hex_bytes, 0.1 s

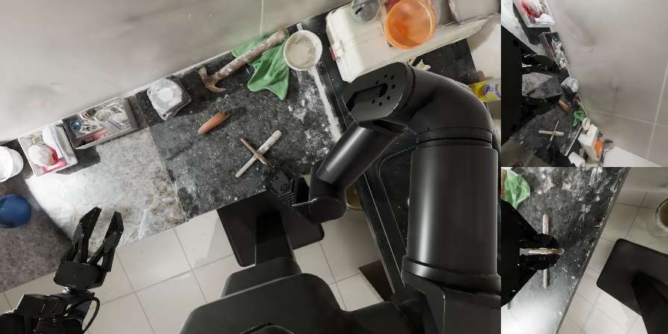R 40 858 -84, -24 94 24, -70 0 -72, 10. L -358 590 -175, 19 45 87, 98 -1 -21, 43. Camera 880, -3 99 -10, 100 3 0

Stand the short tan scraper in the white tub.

7CB7F5766800800800FFF800800800800800800943
